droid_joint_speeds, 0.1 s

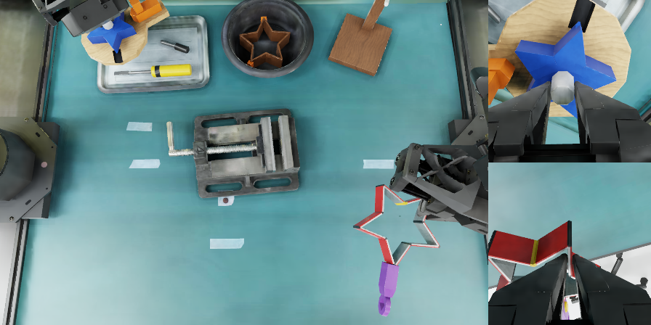R joints 15 -22 26 9 79 125, -98 -216 230, -16 8 -98, -37 -93 -1, 3. L joints 53 -1 27 1 62 109, 263 268 109, 3 0 -100, -53 85 -2, 18. Camera -139 0 674, 23 2 -97, 0 -100 -2

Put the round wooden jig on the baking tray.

[0.00, 0.00, 0.00, 0.00, 0.00, 0.00, 1.00, 0.00, -0.01, 0.01, 0.02, -0.02, -0.05, 1.00]
